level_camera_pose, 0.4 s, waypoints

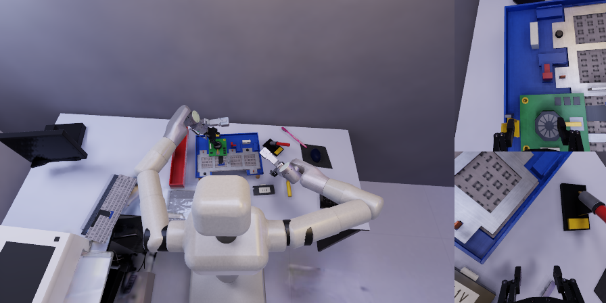R 260 1202 607, -7 85 53, 70 -33 63, 46. L -56 1151 768, 50 86 14, 6 13 -99, 62. Camera 1288, 0 86 51, 100 0 0
R565800402493585553570467563046 L486788442550586514506513401062

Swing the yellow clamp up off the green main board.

R570803399495575567592478532042 L485788447548585521506520402062
